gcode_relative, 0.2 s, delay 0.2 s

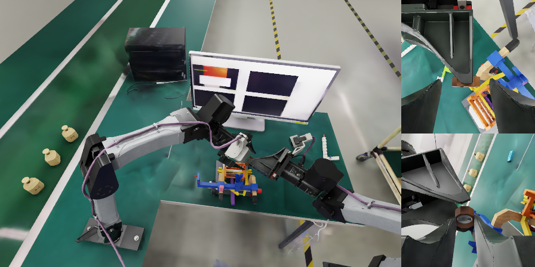R 240 -18 255, 49 87 0, 36 -20 -91, 22. L 239 -1 262, -25 -86 -45, -78 45 -43, 59. Camera -141 80 869, 60 11 -79, 18 -98 0

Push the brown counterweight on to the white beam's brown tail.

T1 G91 G1 X0.0 Y0.0 Z0.0 A0.0 B0.0 C0.0 S0.0
T2 G91 G1 X0.3 Y0.5 Z-0.1 A0.0 B0.0 C0.0 S59.1
